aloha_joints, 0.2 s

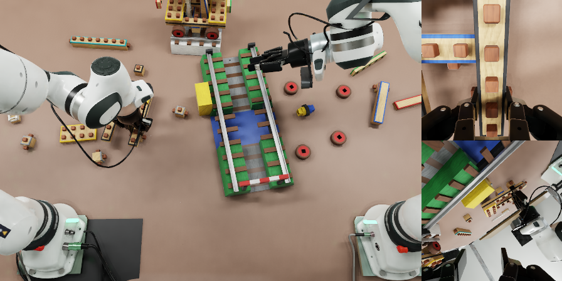R joints 9 13 17 -129 95 125 76, 466 -101 220, 0 93 -37, -81 21 54, 50. L joints -29 6 -8 -153 -3 154 -24, 314 284 43, -9 0 -100, -18 -98 1, 32. Camera -93 19 1035, 35 1 -94, 0 -100 -1
[-0.505, 0.099, -0.143, -2.672, -0.057, 2.695, -0.417, 0.36, 0.151, 0.229, 0.298, -2.251, 1.652, 2.180, 1.329, 0.56]

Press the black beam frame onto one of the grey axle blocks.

[-0.469, 0.156, -0.140, -2.500, -0.116, 2.436, -0.336, 0.01, 0.151, 0.229, 0.298, -2.251, 1.652, 2.180, 1.329, 0.56]
